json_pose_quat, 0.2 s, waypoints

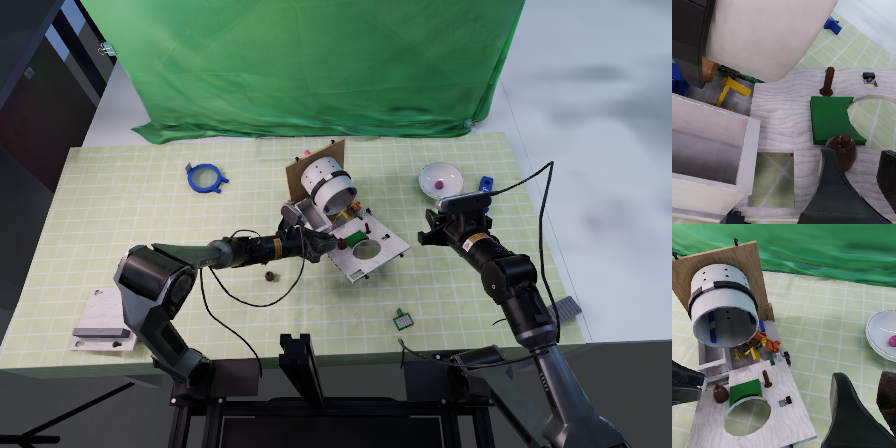R 263 -211 271, 80 28 -52, 29 -95 -7, 21. L 291 10 91, 32 -85 -42, -75 -50 43, 29. Camera -136 -10 934, 49 0 -87, 1 -100 0
{"right": {"position": [0.263, -0.211, 0.271], "rotation": [0.101, -0.865, -0.114, -0.477], "gripper": 0.021}, "left": {"position": [0.291, 0.010, 0.091], "rotation": [0.402, 0.790, -0.297, 0.355], "gripper": 0.029}}

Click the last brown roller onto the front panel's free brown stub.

{"right": {"position": [0.281, -0.170, 0.266], "rotation": [0.136, -0.857, -0.158, -0.470], "gripper": 0.025}, "left": {"position": [0.309, 0.032, 0.101], "rotation": [0.353, 0.803, -0.285, 0.386], "gripper": 0.028}}
